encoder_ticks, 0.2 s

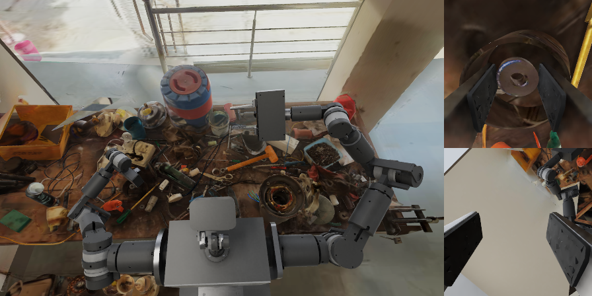R joints 18 52 34 -92 -49 -55 -65, 381 -74 625, 11 98 -17, -66 -6 -75, 55. L joints -125 -54 130 -98 -50 103 0, 422 456 53, -1 0 -100, -63 -78 1, 35. Camera -109 -31 1226, 53 1 -85, -3 -100 -3
2248,2641,2440,1005,1495,1418,1311,55,625,1434,3530,929,1482,3224,2053,35

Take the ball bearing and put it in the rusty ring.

2248,2641,2440,1005,1495,1418,1311,56,640,1433,3532,935,1494,3206,2057,0
